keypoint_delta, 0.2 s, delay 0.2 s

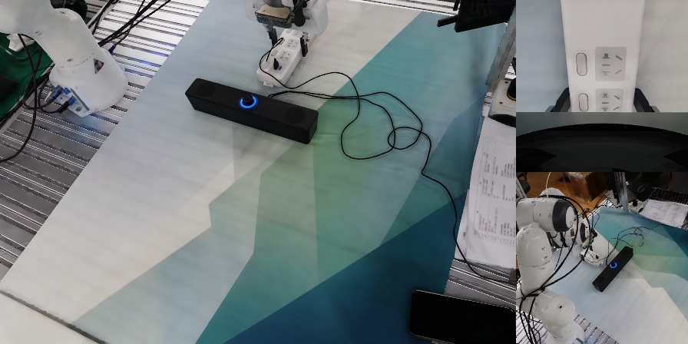R -52 754 822, -1 100 0, 88 1 -47, 70. Camera 779, -15 84 52, 99 17 0

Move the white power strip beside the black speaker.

R498505497537500480465499521
